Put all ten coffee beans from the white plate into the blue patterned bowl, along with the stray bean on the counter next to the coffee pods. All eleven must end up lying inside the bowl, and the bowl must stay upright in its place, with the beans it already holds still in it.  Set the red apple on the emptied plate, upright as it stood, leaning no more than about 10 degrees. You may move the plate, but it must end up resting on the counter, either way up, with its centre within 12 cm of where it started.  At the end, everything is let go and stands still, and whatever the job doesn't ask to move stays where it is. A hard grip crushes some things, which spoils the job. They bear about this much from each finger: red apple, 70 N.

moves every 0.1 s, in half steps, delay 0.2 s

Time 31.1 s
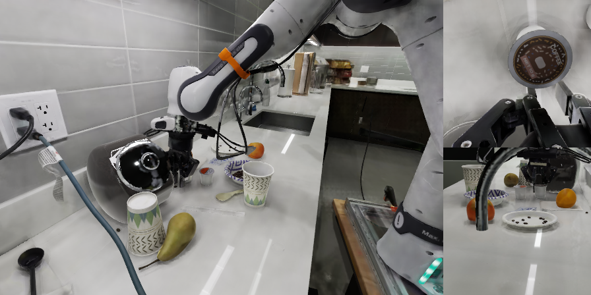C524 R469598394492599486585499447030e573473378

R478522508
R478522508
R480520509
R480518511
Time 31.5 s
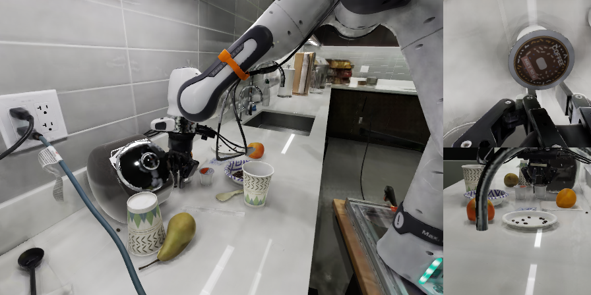C524 R468599394492599485585499447030e573474379

R480516511
R480516511
R482516511
R485516507
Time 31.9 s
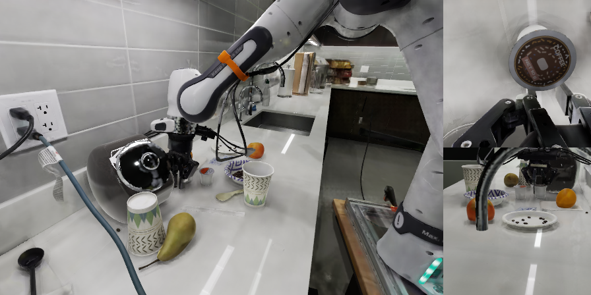C524 R468599394492599486585500447030e572474379

R487512504
R491506503
R498506502
R504506501
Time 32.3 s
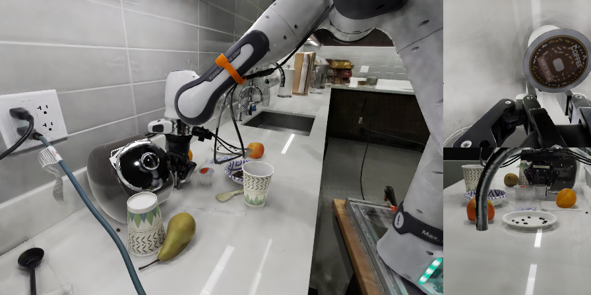C524 R466600395491599487586501449030e571476379

R506506499
R506506499
R506506499
R506506499
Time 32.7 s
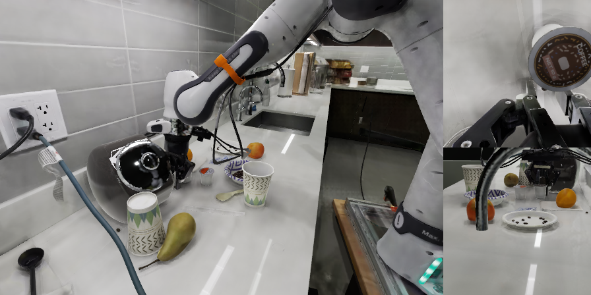C524 R465600396491599488586501448030e570476379

R506506499
R507506497
R507506497
R507504497500500498493
R507502497500500498493
R506502499500500498472
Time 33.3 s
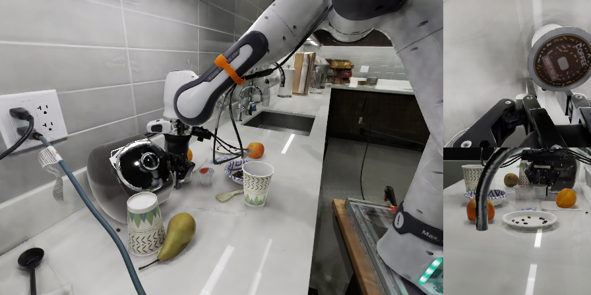C524 R465600396492599488585501448025e570476379

R506496499500500500477
R506496499500500500480
R507492497500500500491
R507490497500500500494
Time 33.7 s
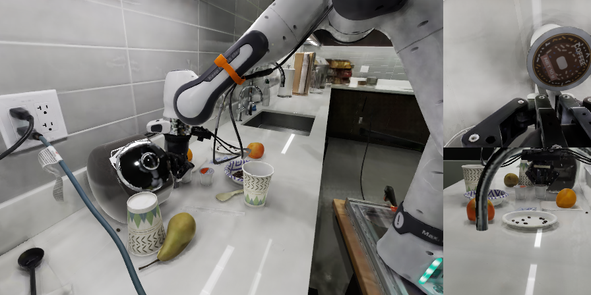C524 R465600396492599488585501448006e570476379

R507490497500500500494
R507490497500500500494
R507490497
R507490497
R507490497
R507492497
R507492497
R507492497
R507492497
R504492499
R502492500
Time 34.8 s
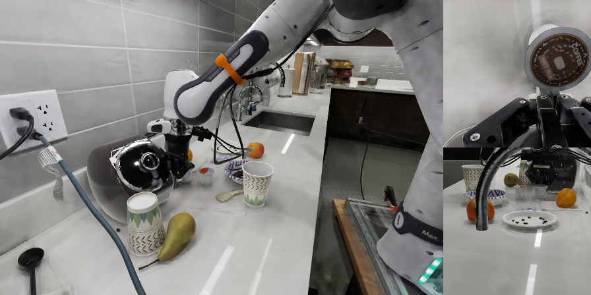C524 R466600395492599488585500448006e571475379

R498492502
R495492503
R495494503
R496496501
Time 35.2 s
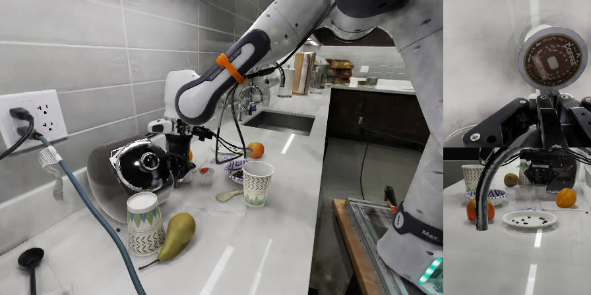C524 R467600395492599488585500448006e571475379

hold
hold
R496500497
R496500497
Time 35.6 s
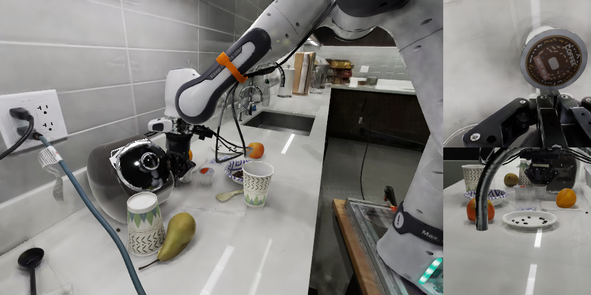C524 R467599396492599488585501448006e571475378

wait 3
R492492499
R486482498
R486464498
R488448500
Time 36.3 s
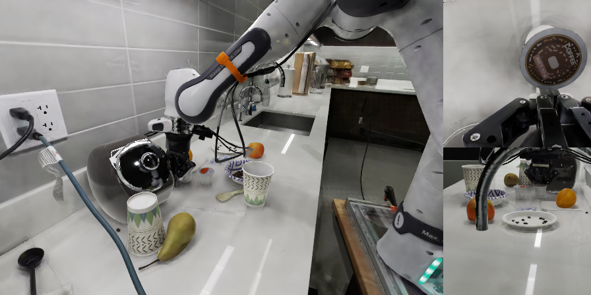C524 R466599395492599488585501447006e572474378

R496424501
R501406504
R515396509499502496494
R528392513499504496494
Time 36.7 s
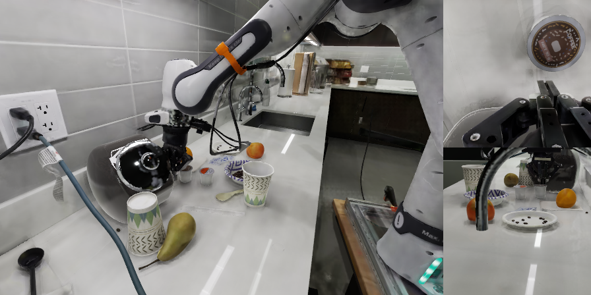C524 R464588395491599488585501447006e574471376

R573430527501520494494
R613468538503536492494
R653504544506548489494
R672522548508556489494
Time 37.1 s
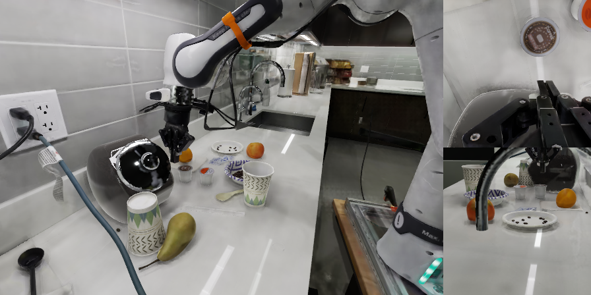C524 R470577399491599488580500440006e580465373

R676526548510558490494
R677524544512560492494
R673520542512560492494
R669516541512560492494
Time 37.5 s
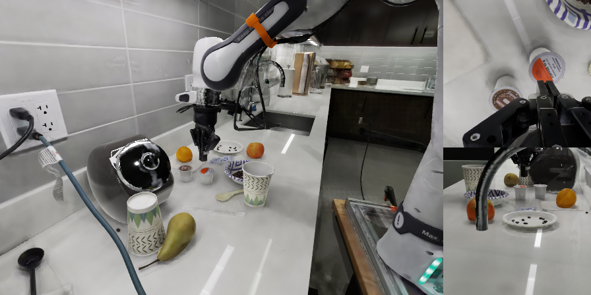C524 R494581407496600493559496420006e590458368

R645520533511552494494
R619526528511546496494
R580538518509530497494
R549550510506516499494
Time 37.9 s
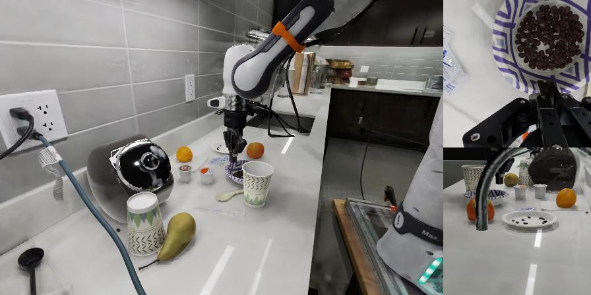C524 R517585413499600497534497406006e598454363

R523548508506506501494
R509544508
R500532510
R498522512
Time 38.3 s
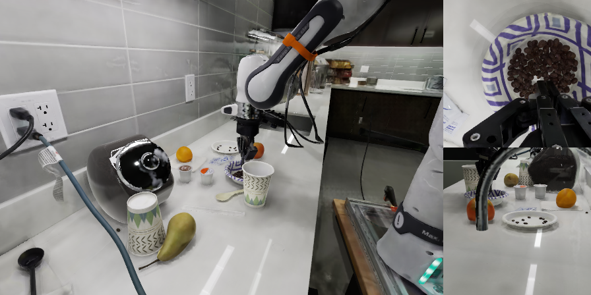C524 R524592413499600497526498403006e600453362

R496512511506498499494
R496508513506498499494
R496506511506496499494
R496506511504496499494
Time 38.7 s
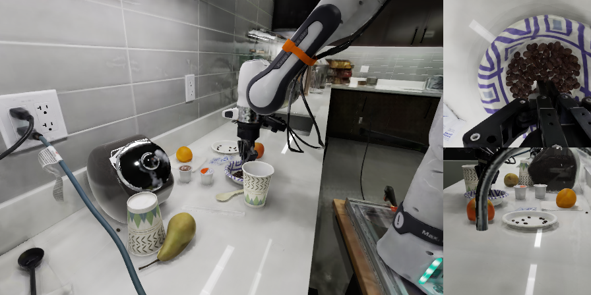C524 R524593413499600498526498403006e599454363

R496506510
R497506506
R495504505
R495502503
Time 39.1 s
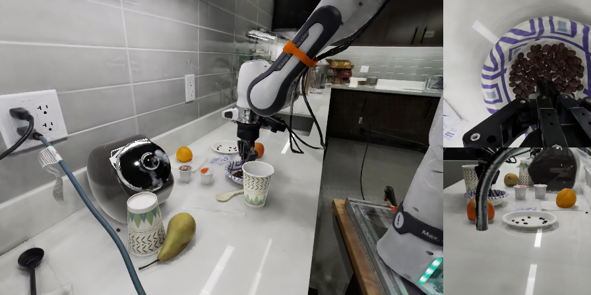C524 R524594414499600499527500404006e599454363

R496500501
R496498501
R496498501
hold
